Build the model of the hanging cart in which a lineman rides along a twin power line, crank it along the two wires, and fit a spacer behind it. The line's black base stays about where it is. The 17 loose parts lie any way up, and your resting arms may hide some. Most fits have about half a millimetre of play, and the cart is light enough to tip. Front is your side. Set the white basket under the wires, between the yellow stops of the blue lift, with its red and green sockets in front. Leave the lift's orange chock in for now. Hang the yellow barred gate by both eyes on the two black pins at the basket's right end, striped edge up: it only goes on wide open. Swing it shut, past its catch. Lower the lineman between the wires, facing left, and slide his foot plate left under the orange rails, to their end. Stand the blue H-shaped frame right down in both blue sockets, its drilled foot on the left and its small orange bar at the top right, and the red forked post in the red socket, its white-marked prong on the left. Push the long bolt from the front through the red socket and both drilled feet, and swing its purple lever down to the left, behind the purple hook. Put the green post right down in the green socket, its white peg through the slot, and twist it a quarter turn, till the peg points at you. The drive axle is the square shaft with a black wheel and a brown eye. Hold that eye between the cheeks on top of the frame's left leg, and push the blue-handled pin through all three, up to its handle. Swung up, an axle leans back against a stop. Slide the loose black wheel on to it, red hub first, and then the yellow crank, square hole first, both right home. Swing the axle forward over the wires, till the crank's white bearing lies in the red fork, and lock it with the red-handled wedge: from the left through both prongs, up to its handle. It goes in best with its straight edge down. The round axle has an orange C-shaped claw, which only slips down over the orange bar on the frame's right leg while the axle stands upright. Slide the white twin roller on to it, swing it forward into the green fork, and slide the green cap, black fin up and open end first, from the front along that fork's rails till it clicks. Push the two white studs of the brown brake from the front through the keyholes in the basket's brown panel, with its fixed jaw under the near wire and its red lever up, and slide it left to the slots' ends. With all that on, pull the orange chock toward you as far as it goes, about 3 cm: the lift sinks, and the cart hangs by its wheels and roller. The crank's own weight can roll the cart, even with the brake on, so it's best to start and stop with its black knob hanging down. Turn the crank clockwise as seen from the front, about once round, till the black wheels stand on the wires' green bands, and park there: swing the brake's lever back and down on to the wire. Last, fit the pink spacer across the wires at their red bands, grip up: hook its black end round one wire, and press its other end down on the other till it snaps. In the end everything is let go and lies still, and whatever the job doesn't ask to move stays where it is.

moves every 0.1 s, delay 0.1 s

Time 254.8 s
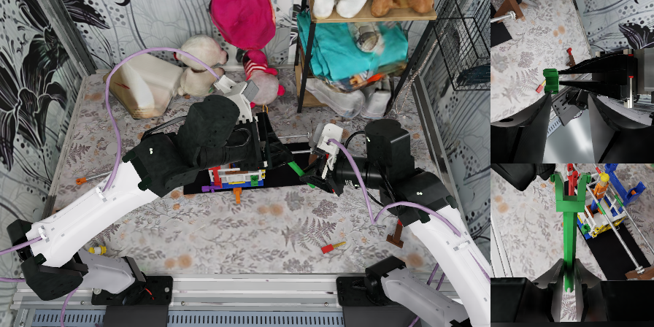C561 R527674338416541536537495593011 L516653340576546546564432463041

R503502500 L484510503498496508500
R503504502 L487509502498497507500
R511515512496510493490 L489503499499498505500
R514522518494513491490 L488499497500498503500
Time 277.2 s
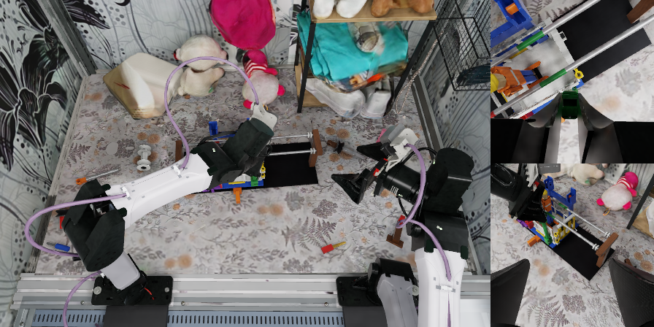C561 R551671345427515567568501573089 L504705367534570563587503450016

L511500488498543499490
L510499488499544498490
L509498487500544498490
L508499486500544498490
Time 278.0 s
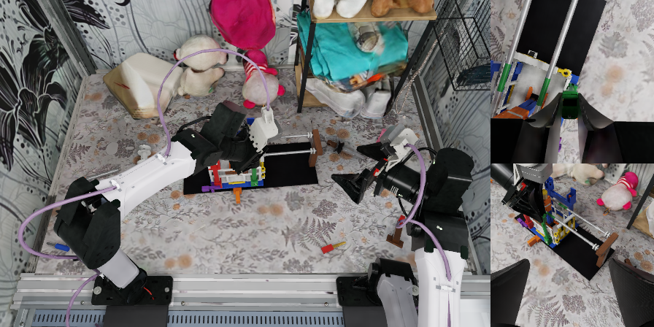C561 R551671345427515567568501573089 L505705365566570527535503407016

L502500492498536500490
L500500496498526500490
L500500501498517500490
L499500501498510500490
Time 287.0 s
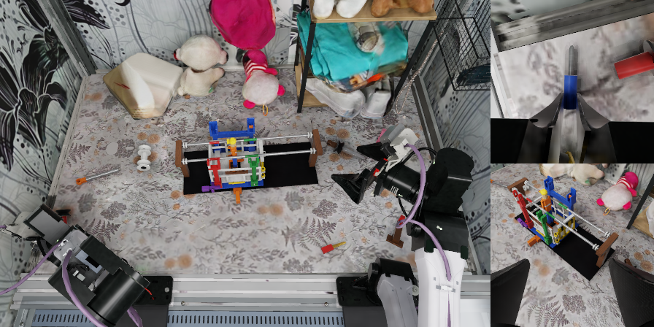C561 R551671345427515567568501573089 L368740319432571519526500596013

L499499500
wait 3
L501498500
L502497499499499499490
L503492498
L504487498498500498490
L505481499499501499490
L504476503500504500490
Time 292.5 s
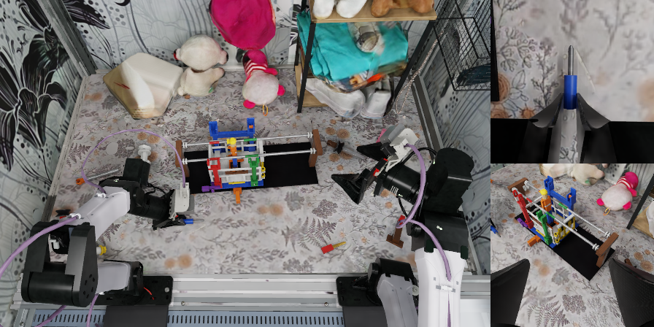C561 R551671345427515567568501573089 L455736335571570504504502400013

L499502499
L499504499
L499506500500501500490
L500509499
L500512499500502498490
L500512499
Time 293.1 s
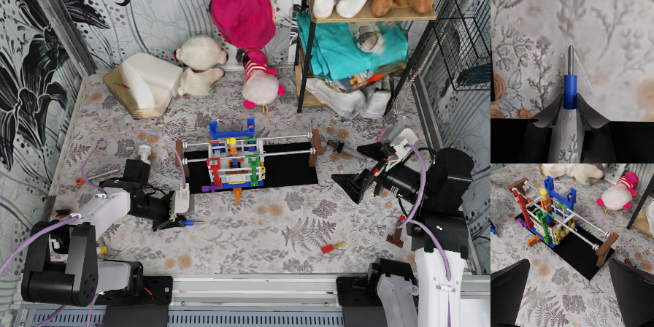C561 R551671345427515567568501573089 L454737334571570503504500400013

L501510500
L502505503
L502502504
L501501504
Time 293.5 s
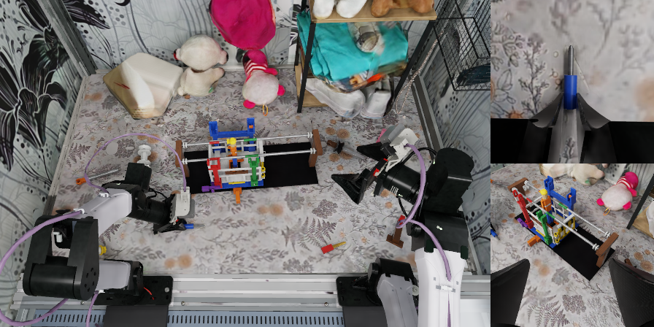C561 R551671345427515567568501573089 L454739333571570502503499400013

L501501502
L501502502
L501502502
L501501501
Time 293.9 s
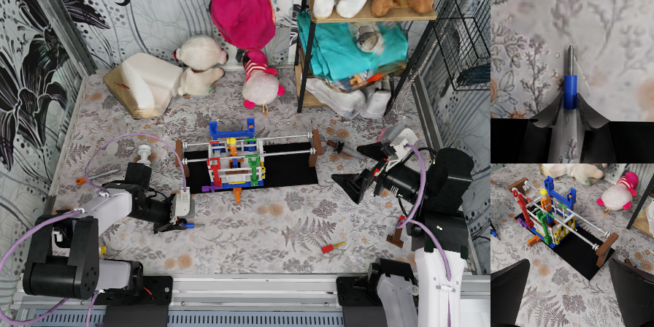C561 R551671345427515567568501573089 L455739334572570502502500400013

hold
hold
hold
hold
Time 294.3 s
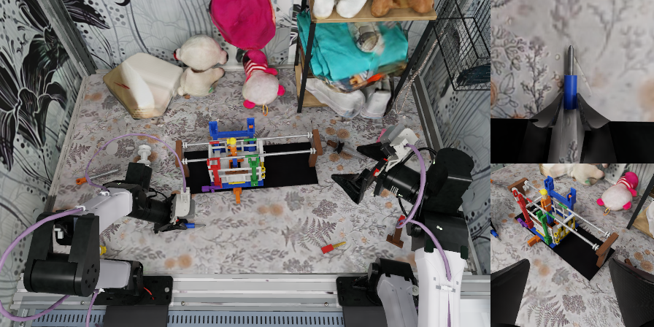C561 R551671345427515567568501573089 L455740334573569501501501400013

L500500500499499500519
L500500500499499500519
L500500500499499500517
hold
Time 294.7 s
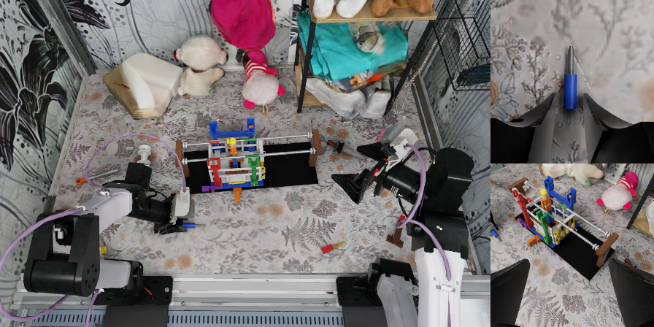C561 R551671345427515567568501573089 L455740334573569501501501400030

hold
hold
hold
L499499499
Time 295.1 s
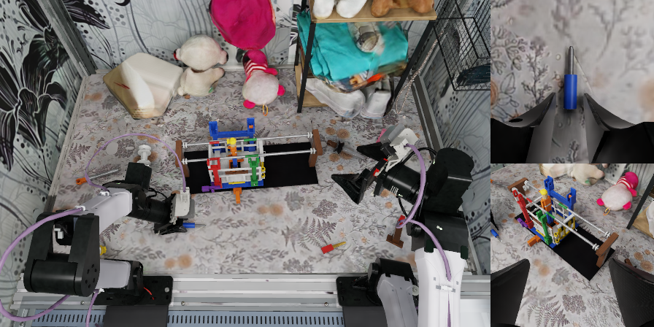C561 R551671345427515567568501573089 L455740334573569501502500400031

L497498498499501501500
L495494496
L493490496
L491485496499502501500
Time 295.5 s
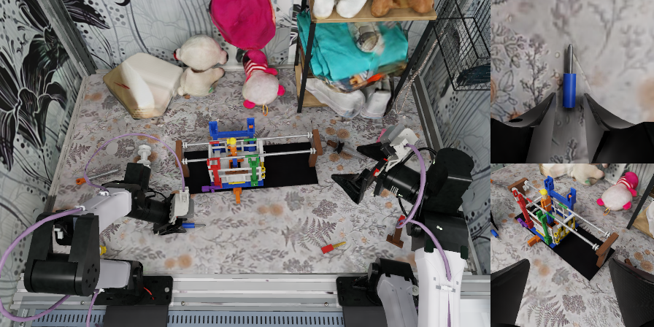C561 R551671345427515567568501573089 L454740333573569501503499400031

L491481499
L490477501499500501500
L489476500497498501500
L492474497488489503500
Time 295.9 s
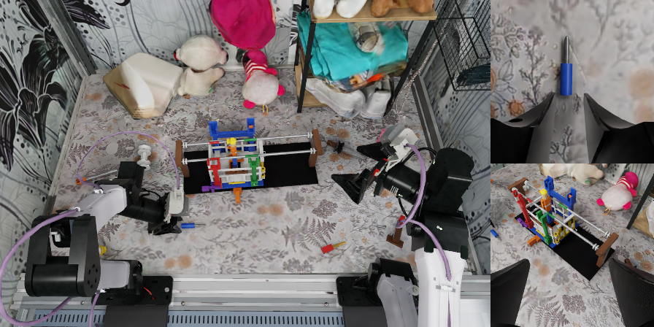C561 R551671345427515567568501573089 L451736333572569500505495400031

L494472496480482505500
L497469495471473508500
L497467495464466511500
L496468496462462512500
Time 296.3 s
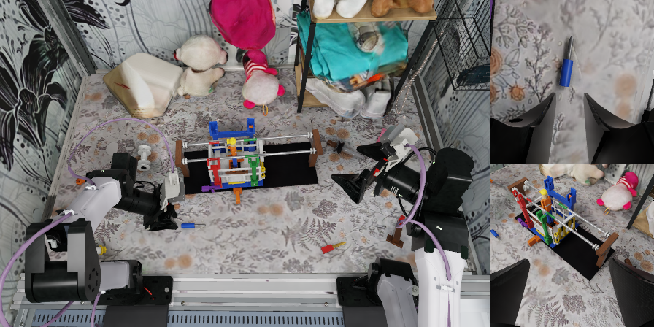C561 R551671345427515567568501573089 L450729333571570501522479405031

L497469495462461513500
L497473494462459513500
L497475495462458514500
L497479496462456514505
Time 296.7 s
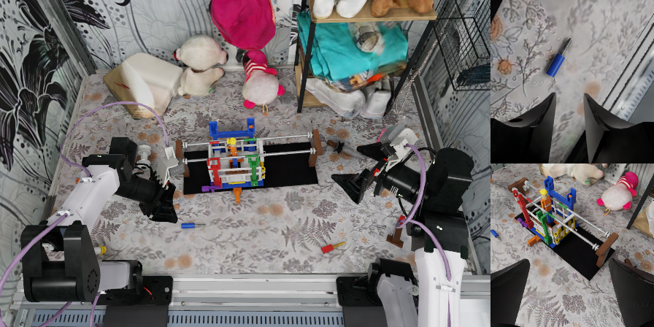C561 R551671345427515567568501573089 L450720334565576502555454431031

L496481498463455514505
L496486498465454514510
L496489499467453514506
L496494501468452514510
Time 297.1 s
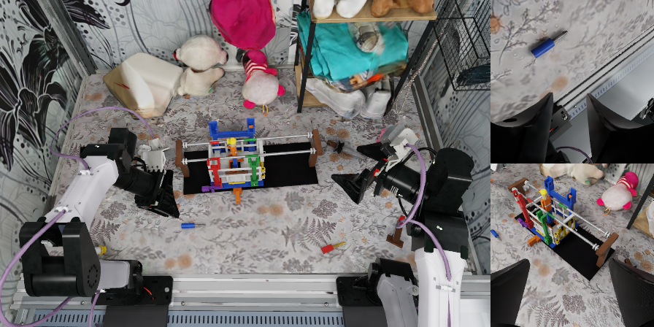C561 R551671345427515567568501573089 L450715334558581500579443478039

L495497503470451515506
L495502505471450515510
L494506505473450515507
L494512506475448515510
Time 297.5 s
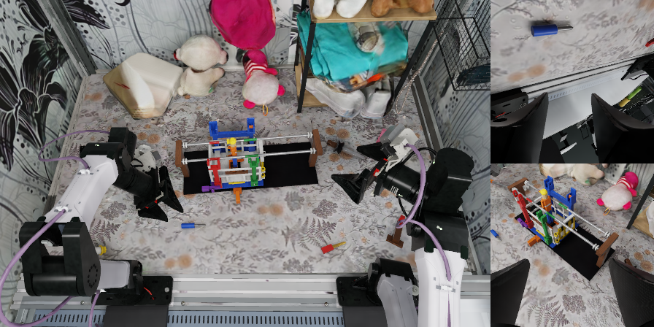C561 R551671345427515567568501573089 L451714334550586499582452532050

L494519505476447515507
L493526505477445515510
L492527507480444515506
L492528509483444515510
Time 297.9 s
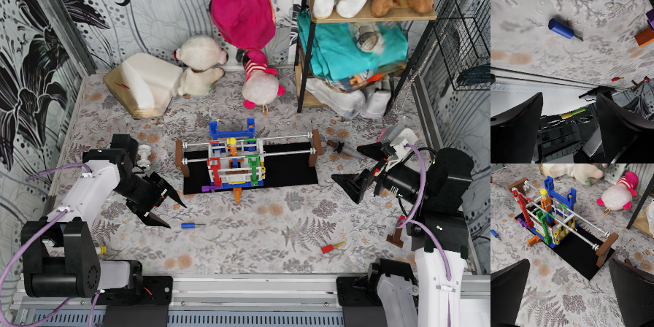C561 R551671345427515567568501573089 L450720334542591497557476578062

L492529509485446514506
L493527506488454513505
L493525505490461512500
L493518504495474511500
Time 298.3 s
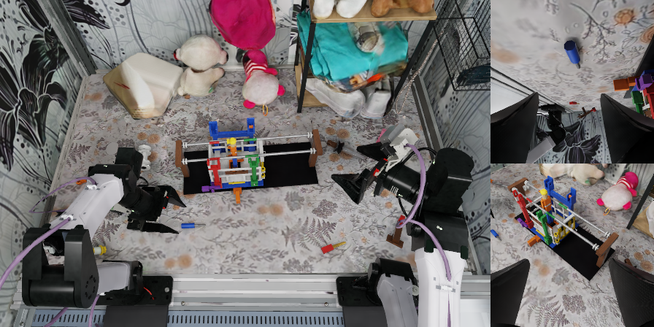C561 R551671345427515567568501573089 L450728333535594498515496599069

L493513503499485510500
L493508503501493508500
L493505503502497507500
L493503502502499507500
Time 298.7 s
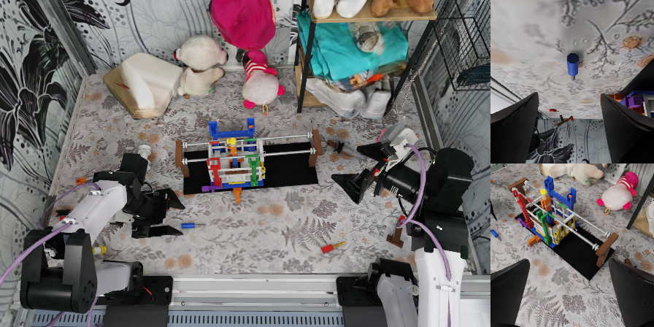C561 R551671345427515567568501573089 L450731333531595499499501600069

L493503501502500506500
L493503500502500506500
L494503500502501506500
L494503499501501506500
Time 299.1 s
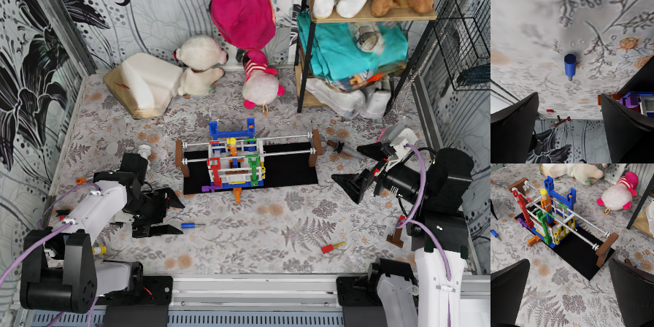C561 R551671345427515567568501573089 L450731334530595500497500600069

L496502500501501504500
L497501500
hold
hold
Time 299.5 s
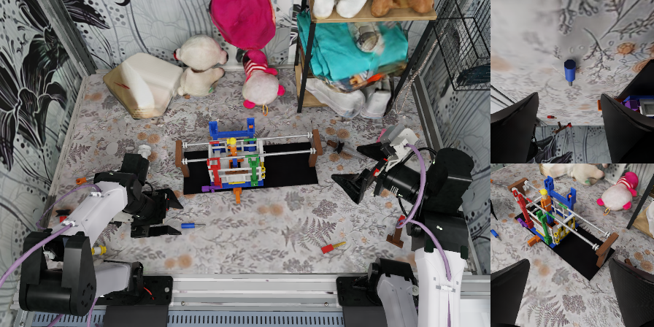C561 R551671345427515567568501573089 L449732334526596501498499600069

hold
hold
L502503502501500499485
L502508505502499499485
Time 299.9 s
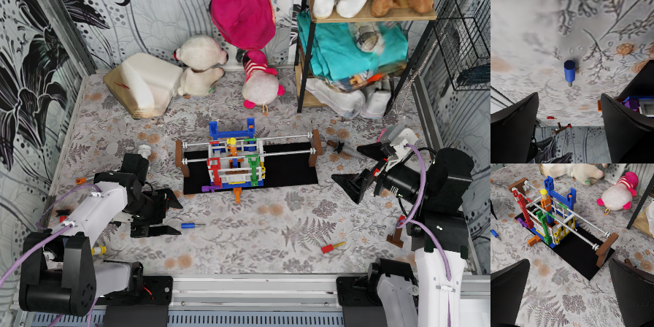C561 R551671345427515567568501573089 L449732334526597501498499600068

L504517505502499499466
L506524505502498499476
L507526503500499499484
L507525502499499499500
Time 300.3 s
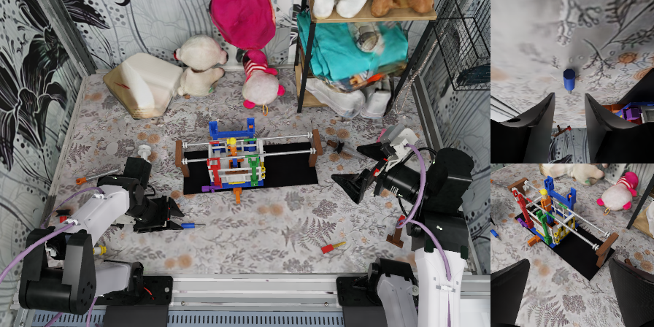C561 R551671345427515567568501573089 L449737334526596503498498600033

L505518503
L504513502500499500500
L503507503
L502504502
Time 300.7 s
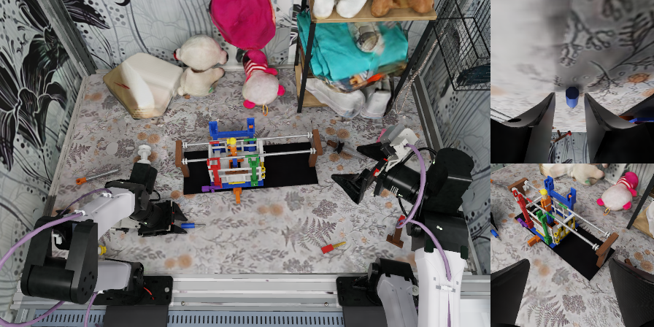C561 R551671345427515567568501573089 L451742333526596502497499600032

L501504501
L500504500
L500504499
L500504499
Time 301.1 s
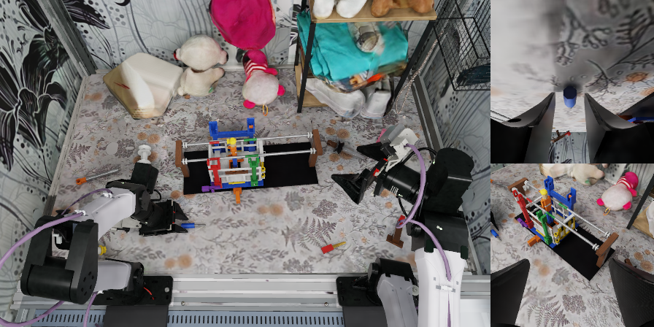C561 R551671345427515567568501573089 L451742334526596503497498600032

L500503499498500500467
L500502499499500500467
L500501500500500500480
L500500500500500500487
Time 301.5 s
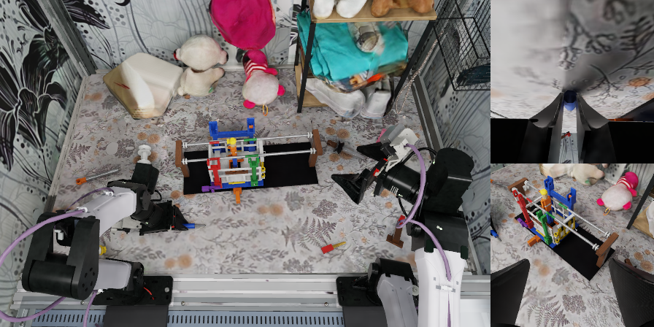C561 R551671345427515567568501573089 L451743333526597501497500600013

L500500500500500500487
L500500499500500500487
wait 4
R506500496492508504500 L499497497498500500490
R511501493484516508500 L498494493497500501490
R519502495477529515500 L493482495501504504490
R525500500473539520500 L488471496504508508490
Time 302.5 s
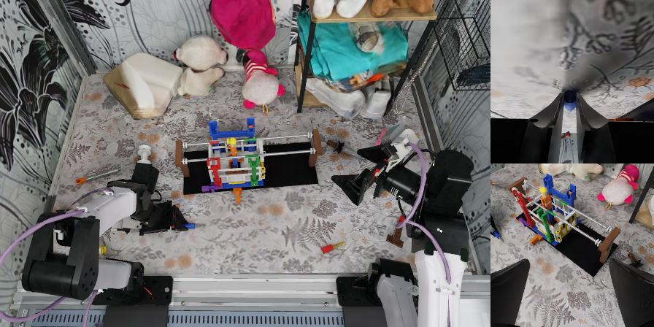C561 R552672343431517570572508569089 L451743333526597501497500600013

R529505507471545523500 L484458506519519515490
R530510512469547525500 L481451516532528521490
R528517516469546527493 L482449517539534524490
R528520518469547527493 L482450515540535525490
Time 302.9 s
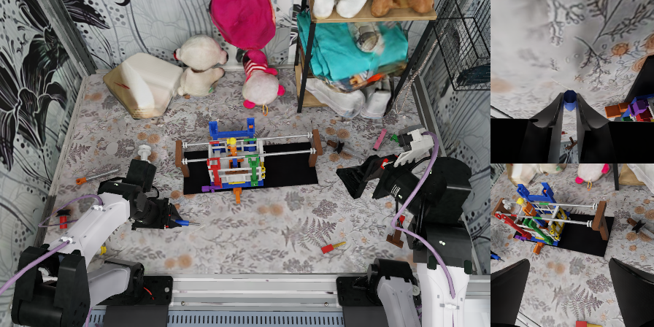C561 R557674344454527585586538534088 L448733334515597516513482597013

R526523522469546527490 L485450515540536525490
R524525523469545527495 L489450516540536524490
R522525525470544527493 L493448517542537524490
R520525526471543526500 L496446519544538524490
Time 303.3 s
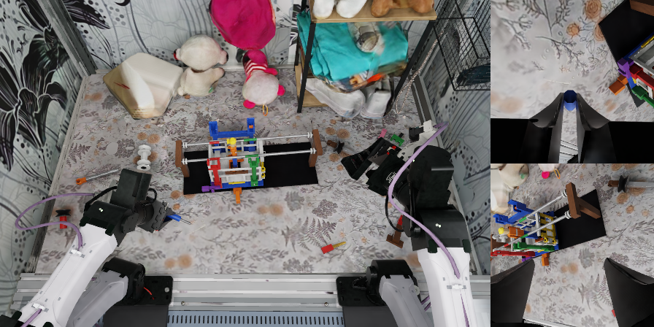C561 R562684349477549584577562485078 L445720336508587549550454573013

R518525527471543526493 L502446519547539523490
R517526529472542526495 L506448517548541522490
R518528531472543525500 L511451514549542522490
R518531532471543524500 L515450512550543522490
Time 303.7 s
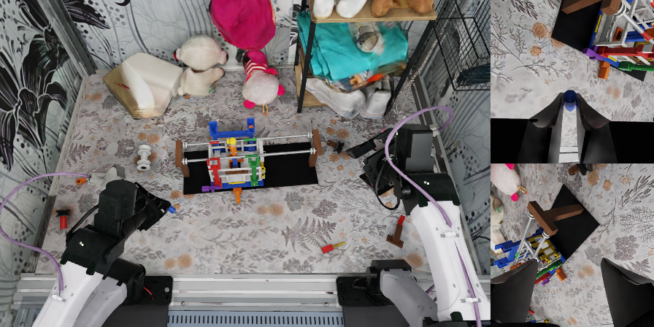C561 R565696358491573568547563438071 L445707338519561577578443526013

R520531533472544522500 L517447511553544521490
R520532535472543521500 L520443508556545521490
R519536535472541520500 L518443506556543522490
R518538536472540520500 L519443503557542523490
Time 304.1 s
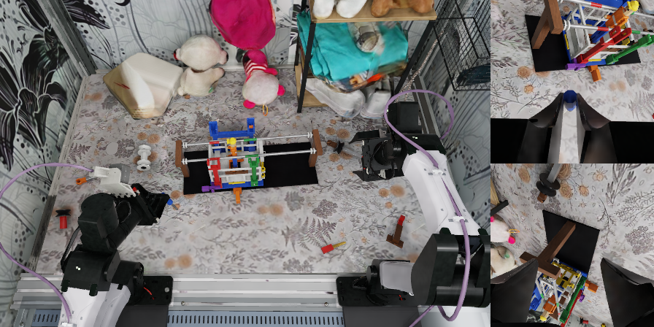C561 R569709369495590543505543410070 L447698341538533586587457477013

R516539538474537519500 L514449503550535521490
R514540540476533517500 L510455503544528518490
R511534535481525513500 L505464504533518514490
R508529529486517509500 L500474507524510511490
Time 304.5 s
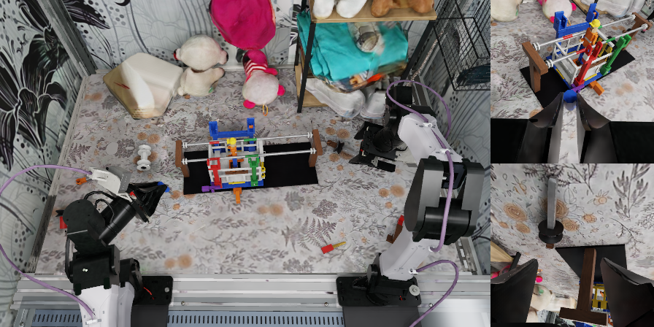C561 R574723383490597521469517406070 L447690343557508582582484445013

R505518518491510506500 L499480505516505508490
R504509510494507503500 L499484503512503506490
R504502503496505502500 L500485502510502505490
R504499499496504501500 L499487501508502505490
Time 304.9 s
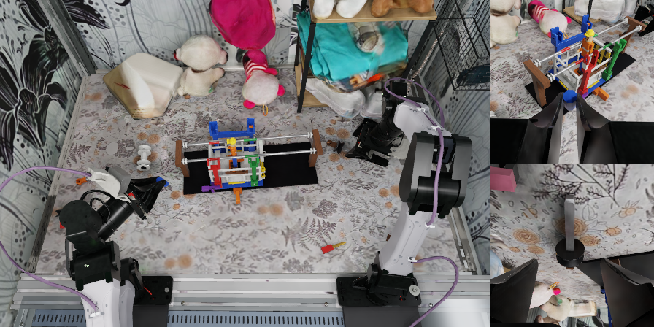C561 R575731390485598514460508409070 L447687344561502579579493439013

R504498497497503501500 L499489501507501504490
R504498497497503500500 L499490501507501504490
R504499496496503500500 L499490501506500503490
R504499496496503500500 L499492501505500502490
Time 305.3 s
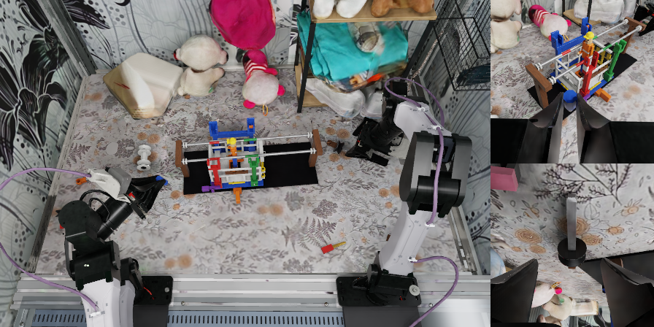C561 R575731391485598515459507409070 L447686345562500579579497438013

R503499497497502500500 L499494501
R503500497497502500500 L499496500
R501501497
R501501498
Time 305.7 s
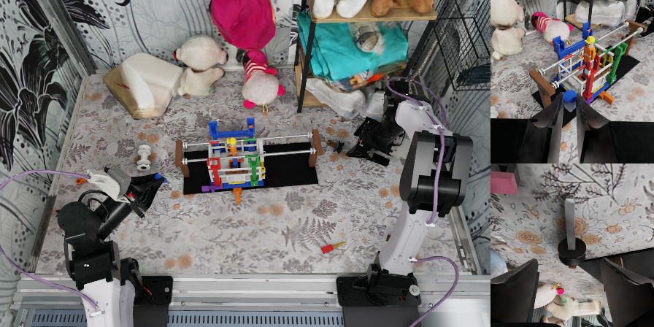C561 R576730390485598512457504410070 L447684345562498579579501438013

hold
hold
hold
hold
R498504503501499500483
